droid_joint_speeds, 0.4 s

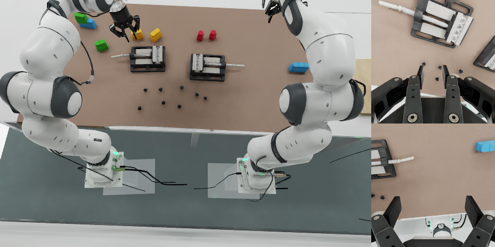R joints 0 -2 -1 -92 -1 86 7, 527 -405 353, -8 -1 -100, -12 -99 2, 88. L joints -7 -4 -10 -108 -12 99 -33, 495 242 259, -15 -17 -97, 39 -92 10, 34. Camera -206 -27 1177, 31 0 -95, 4 -100 1

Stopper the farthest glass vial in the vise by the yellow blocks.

[0.00, 0.00, 0.00, 0.00, 0.00, 0.00, 0.00, 0.00, -0.16, 0.19, -0.19, -0.30, -0.38, 0.37, -0.48, 0.62]
